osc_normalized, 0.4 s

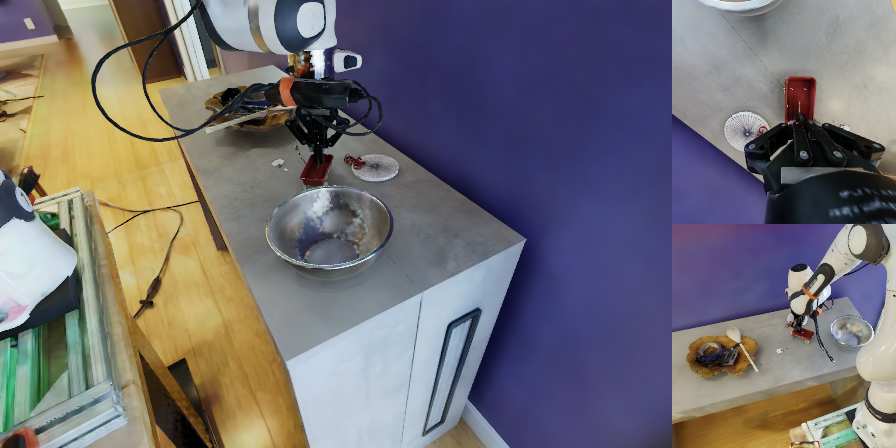R 515 74 52, -3 -2 -100, -71 71 1, 5. Camera 199 -530 439, 38 67 -64, 84 -53 -6

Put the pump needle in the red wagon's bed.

[0.001, 0.000, 0.006, 0.003, -0.004, 0.001, 1.00]
